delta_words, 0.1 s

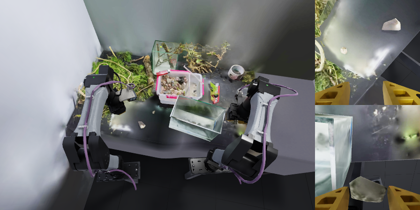R 361 704 297, -1 100 -1, 97 1 -23, 37. L -177 702 364, 16 98 12, 45 4 -89, 32. Camera 891, 0 88 47, 100 0 0

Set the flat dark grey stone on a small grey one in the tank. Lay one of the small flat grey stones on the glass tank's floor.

R left 13 up 15 tipaway 2 ccw 10 tipright 2 close 3 L left 34 up 2 near 17 tipnear 1 ccw 4 tipright 3 close 1
